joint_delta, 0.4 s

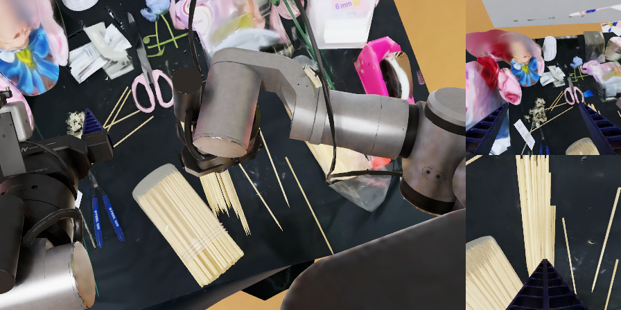R joints -58 -14 54 -72 -51 85 -31, 339 14 39, 0 10 -99, 0 -99 -10, 1. L joints -8 8 8 -138 15 84 92, 437 216 244, 80 -13 -58, -15 -99 3, 103. Camera 155 60 1009, 20 -7 -98, -35 -94 0

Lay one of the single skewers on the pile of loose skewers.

R468516534551472463502499
